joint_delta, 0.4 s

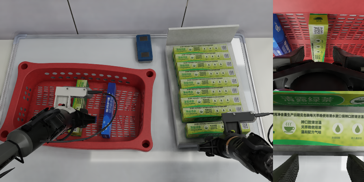R joints 27 71 -21 -21 28 39, 205 -252 76, 33 0 -94, 2 -100 1, 65. L joints -26 89 -41 26 25 -44, 306 186 82, 44 -4 -90, 9 100 0, 58. Camera 7 0 868, 43 -1 -90, -3 -100 0

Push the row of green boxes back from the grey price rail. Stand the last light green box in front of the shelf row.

R437605401536471411501 L502567547673407316499
